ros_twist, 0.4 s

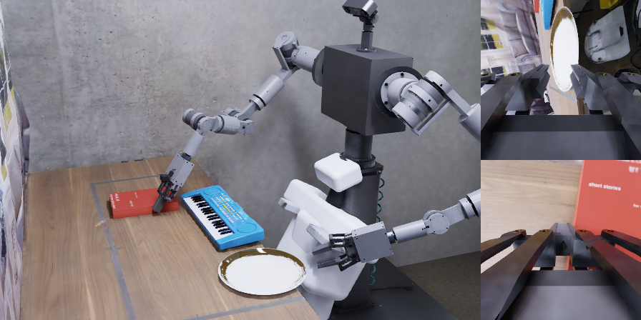R 684 -138 33, 56 8 -82, 14 -99 0, 0. L 333 441 68, 84 -40 -36, -32 15 -93, 33. Camera 1032 1670 878, -33 -88 -34, -94 35 0

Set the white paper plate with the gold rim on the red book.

right_twist: {linear: {x: -0.011, y: -0.079, z: -0.002}, angular: {x: 0.00, y: 0.02, z: 0.08}}
right_gripper: {position: 0.000}
left_twist: {linear: {x: 0.005, y: -0.009, z: -0.085}, angular: {x: 0.00, y: 0.01, z: 0.01}}
left_gripper: {position: 0.032}
